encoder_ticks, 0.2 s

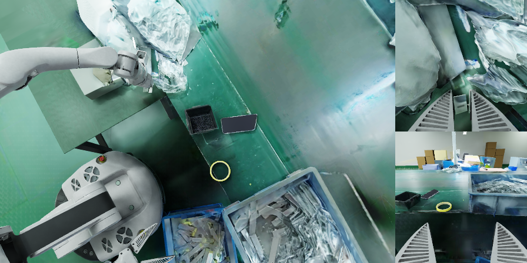R joints -127 4 8 -163 5 -17 6, 339 -260 170, 93 0 -38, -1 -100 -1, 119. L joints -40 50 116 -70 -171 21 61, 584 359 18, 9 9 -99, 71 -71 0, 31. Camera 570 -110 1247, 8 13 -99, 86 -51 1
602,2090,2137,198,2103,1849,2116,119,1591,2614,3366,1251,103,2284,2741,31

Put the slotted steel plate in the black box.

602,2090,2137,198,2103,1849,2116,119,1585,2625,3369,1223,105,2267,2745,31
